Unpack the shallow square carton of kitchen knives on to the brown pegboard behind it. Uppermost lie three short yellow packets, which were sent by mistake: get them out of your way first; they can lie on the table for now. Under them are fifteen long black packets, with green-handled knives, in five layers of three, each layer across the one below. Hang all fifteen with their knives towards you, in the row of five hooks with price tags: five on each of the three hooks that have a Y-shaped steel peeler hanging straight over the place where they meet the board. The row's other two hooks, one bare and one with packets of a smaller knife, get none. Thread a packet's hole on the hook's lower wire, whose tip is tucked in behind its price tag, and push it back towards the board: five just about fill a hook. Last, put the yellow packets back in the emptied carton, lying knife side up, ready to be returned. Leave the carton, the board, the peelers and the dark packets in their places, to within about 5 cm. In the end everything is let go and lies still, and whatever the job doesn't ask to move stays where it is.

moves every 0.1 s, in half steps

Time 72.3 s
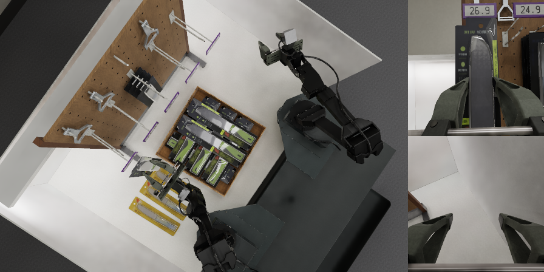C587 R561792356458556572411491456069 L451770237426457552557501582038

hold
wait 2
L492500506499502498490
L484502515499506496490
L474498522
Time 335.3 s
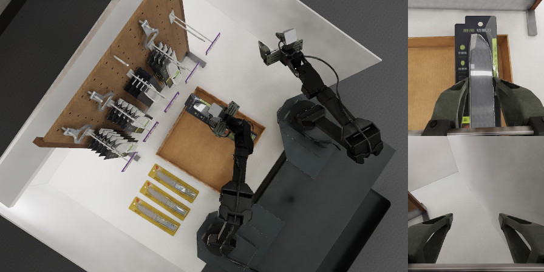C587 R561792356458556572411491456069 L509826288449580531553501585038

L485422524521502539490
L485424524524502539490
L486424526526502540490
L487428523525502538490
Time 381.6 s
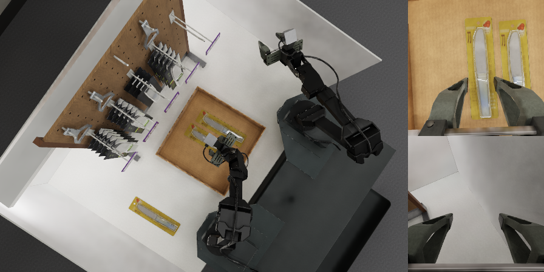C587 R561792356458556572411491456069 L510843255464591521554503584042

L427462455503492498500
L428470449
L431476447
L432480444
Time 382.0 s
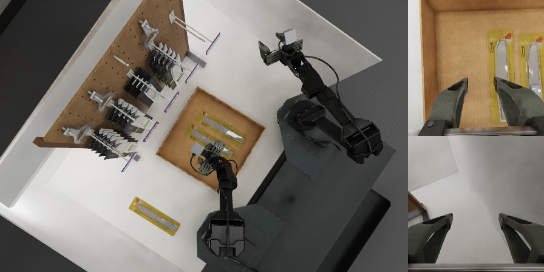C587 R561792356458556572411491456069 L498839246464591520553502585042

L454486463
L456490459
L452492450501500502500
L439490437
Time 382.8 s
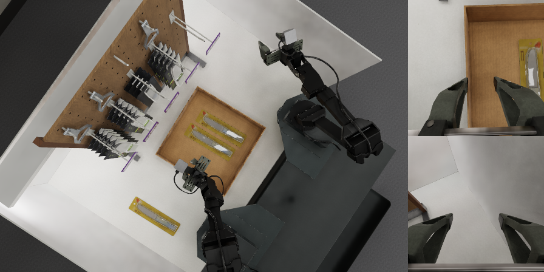C587 R561792356458556572411491456069 L483836231464591521553501585042

L462500450
L466504448503500501500
L466506441
L455508424
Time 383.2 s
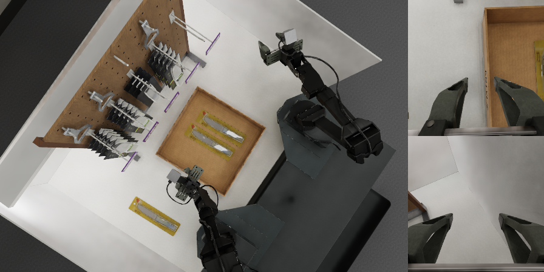C587 R561792356458556572411491456069 L476837222463590523553500585042

L469506446
L472506447
L469510439500502500500
L459510424
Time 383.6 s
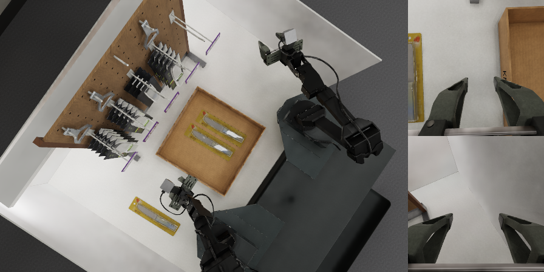C587 R561792356458556572411491456069 L470837212463590523554500584042

L474508446
L477510448
L473510441
L460512426502498499500
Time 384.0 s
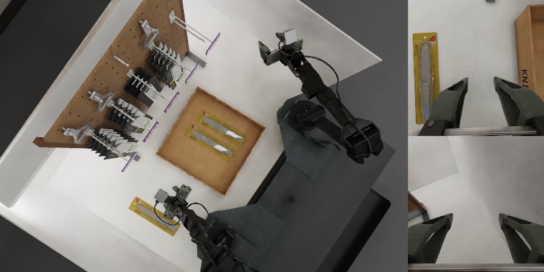C587 R561792356458556572411491456069 L464838203463590524554500584042

L475510447
L480512448
L480516441499502498500
L470518422
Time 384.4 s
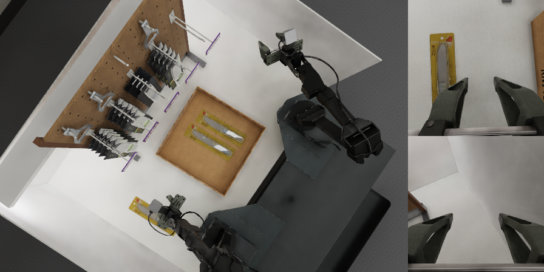C587 R561792356458556572411491456069 L458839193462589525555501584042

L482516444
L486518447501496497500
L485520445
L481520436501492497500
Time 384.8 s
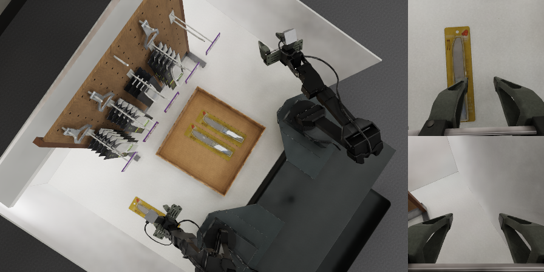C587 R561792356458556572411491456069 L454842183462589523555501584042

L481516446501494497500
L489520462
L496524472502498496500
L499524477504494495500
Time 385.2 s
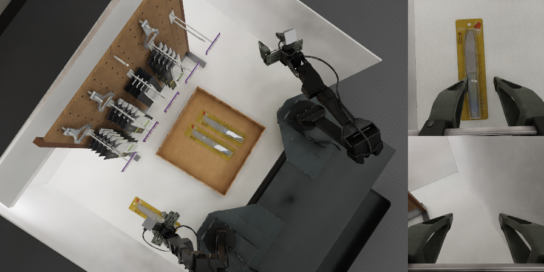C587 R561792356458556572411491456069 L453845176463590523554501584042

L500520481504494495500
L499516484502494496500
L497514485502496496500
L498514487
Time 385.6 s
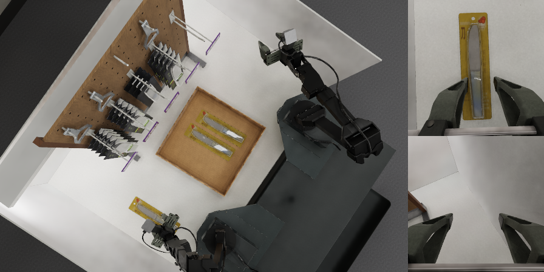C587 R561792356458556572411491456069 L452848174464591523553500585042

L500514486
L499512488503496498500
L502508492503496498500
L501504494
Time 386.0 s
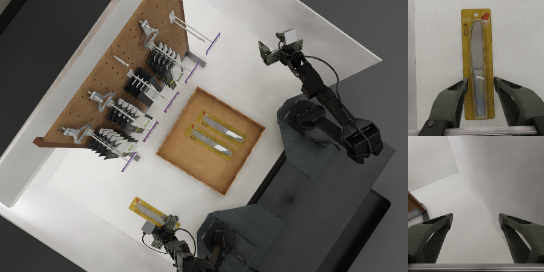C587 R561792356458556572411491456069 L452849172465591523553499585042

L501504497
L501504497
hold
hold
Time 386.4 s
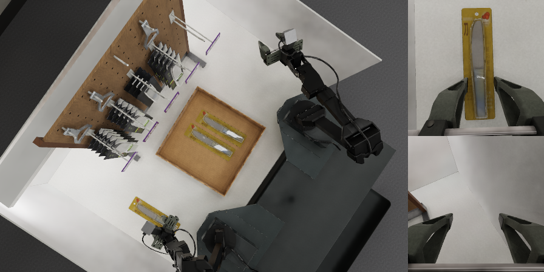C587 R561792356458556572411491456069 L452849172465591523552498585042

hold
hold
hold
L498514501
L496528501500498500500
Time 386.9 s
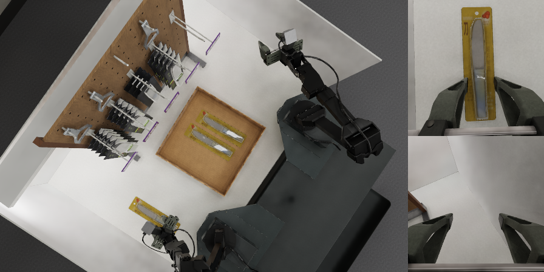C587 R561792356458556572411491456069 L452851172465591523553498585042

L496534501
L494534502503494501500
L497528502
L498522504
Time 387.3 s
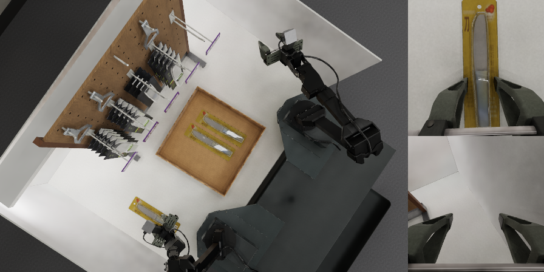C587 R561792356458556572411491456069 L451857172465591523552498586042

L499512503
L501504502
L504504502
L506504501
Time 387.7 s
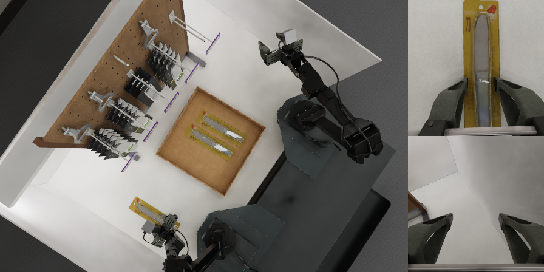C587 R561792356458556572411491456069 L451857172463590524551498586042

L506504501
L505504504
L507506503
L506506501
L506504501499500498460
L506504501499500498460
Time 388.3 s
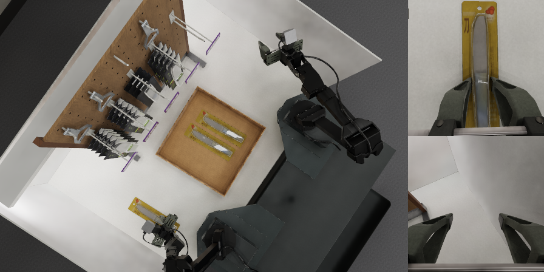C587 R561792356458556572411491456069 L450857172463590524551498586029

L500500500500500500471
L500500500500500500472
L503500501500500500472
L503500501500500500472
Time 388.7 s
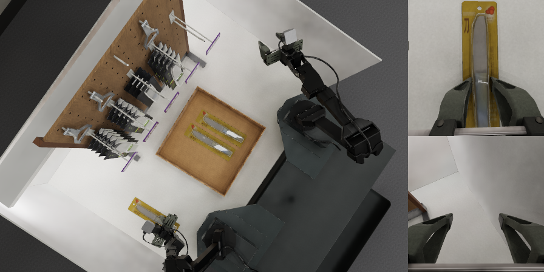C587 R561792356458556572411491456069 L450857172463590524551499586028

L503486501
L503470501
L500448500
L502434499
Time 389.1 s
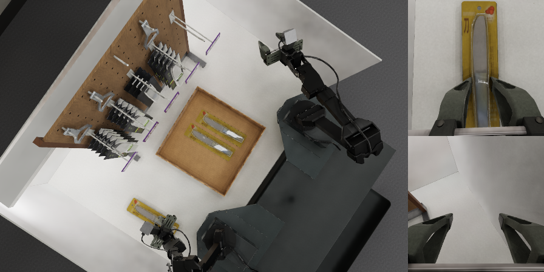C587 R561792356458556572411491456069 L450852172463590524549497587028

L502426499
L506446498496506501490
L505446497494508502490
L506460498496508501490
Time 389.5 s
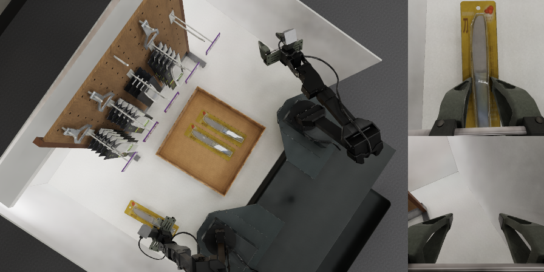C587 R561792356458556572411491456069 L450842172464590524549497587028

L501474497495508503490
L499490498497504502490
L499494498
L497494499
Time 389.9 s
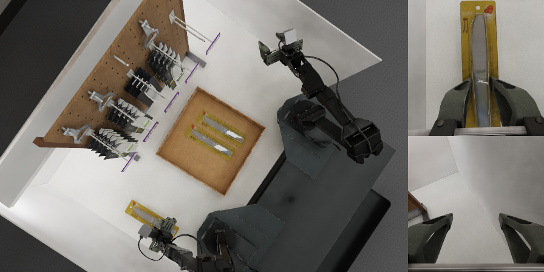C587 R561792356458556572411491456069 L451841172464590524551498586028

L494494499
L494494499
L496496498
L497496499
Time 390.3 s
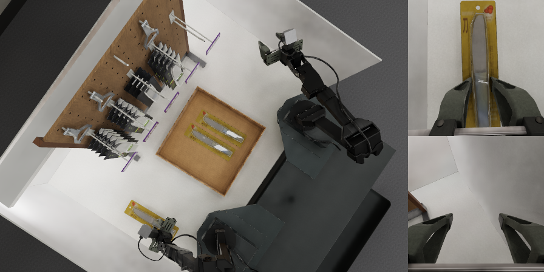C587 R561792356458556572411491456069 L451840172464590523551498586028

hold
hold
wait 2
L508496523503502501490
L516492547
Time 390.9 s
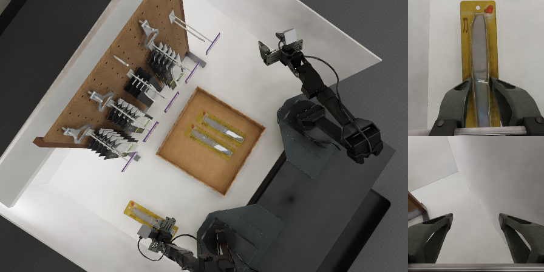C587 R561792356458556572411491456069 L450839173462590524550498586028

L532492570504504499490
L544498577503504498490
L546502573503504498490
L549502571
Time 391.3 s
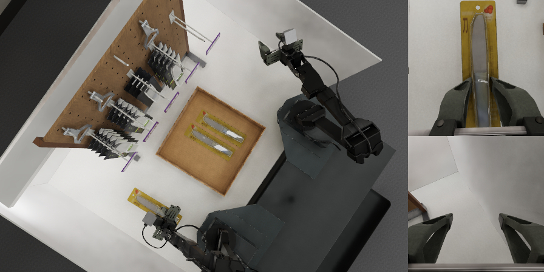C587 R561792356458556572411491456069 L455837187462589527552497585028

L552502568502502499490
L554502567502502499490
L540504543
L541502540
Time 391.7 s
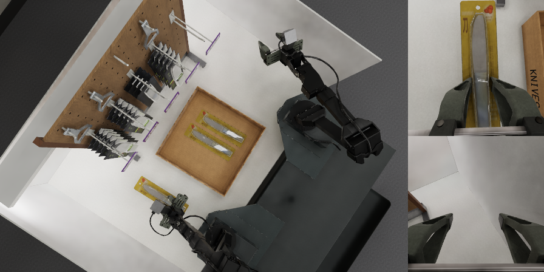C587 R561792356458556572411491456069 L462836198462588528553496585028

L547502546499498498490
L557500561
L543502539
L540500536
